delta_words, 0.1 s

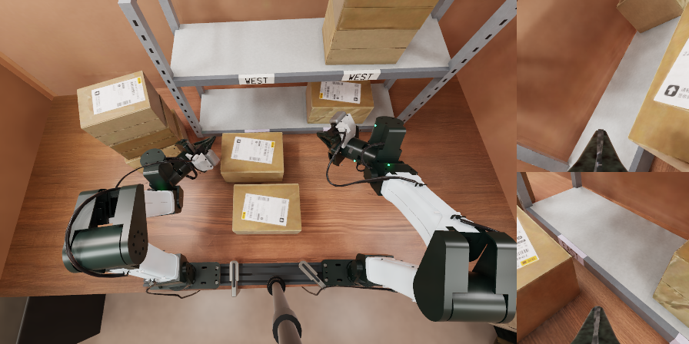R 155 626 327, -67 41 61, 68 2 74, 0. L -162 634 326, 63 14 76, 44 75 -50, 0. Camera 786, -4 94 33, 100 4 0

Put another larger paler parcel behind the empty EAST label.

R left 21 down 50 near 12 tipnear 3 ccw 3 tipright 5 L left 13 down 39 near 13 tipaway 4 cw 2 tipleft 9
